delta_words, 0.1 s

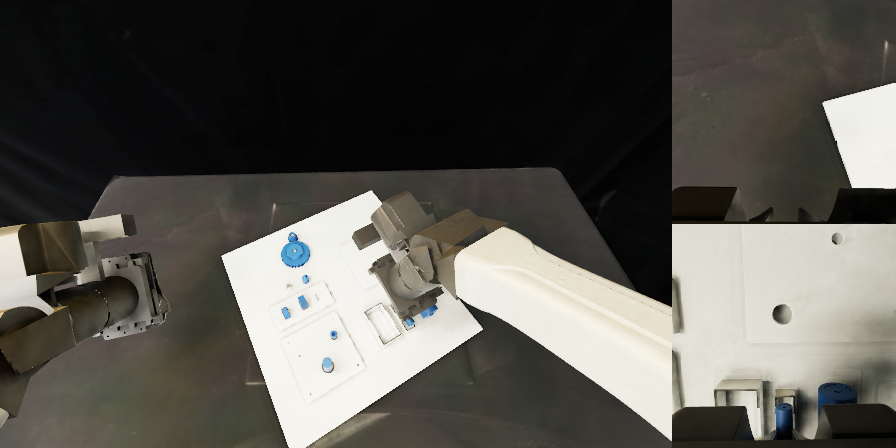R 117 508 151, -9 98 17, 88 0 48, 11. L -284 441 137, -13 82 56, 98 0 22, 21. Camera 553, -1 83 56, 100 1 0

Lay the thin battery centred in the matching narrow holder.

R right 3 down 7 near 1 tipnear 1 tipright 1 close 11 L tipaway 0 open 1
